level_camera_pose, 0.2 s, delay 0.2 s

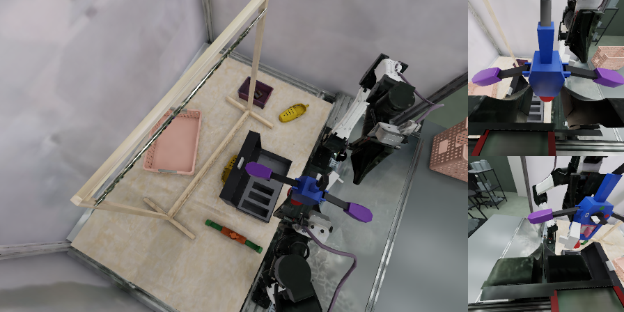R 324 595 129, -31 5 -95, -95 -1 31, 0. L 173 593 74, 39 8 92, 92 -1 -39, 62. Camera 1007, 0 95 31, 100 0 0
R581649282469505405405499531000 L543648268539508592592499461062

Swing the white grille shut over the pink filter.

R565648281461503408408500539000 L543648268540507591592500460022
